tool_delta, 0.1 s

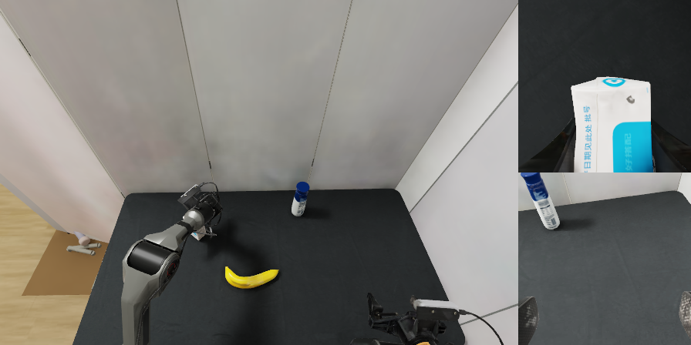R 336 707 184, 1 52 85, 100 5 -5, 100. L -233 866 492, -41 87 27, 61 4 79, 40. Camera 948, 1 76 64, 100 -1 0

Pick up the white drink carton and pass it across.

L515497456499496503460
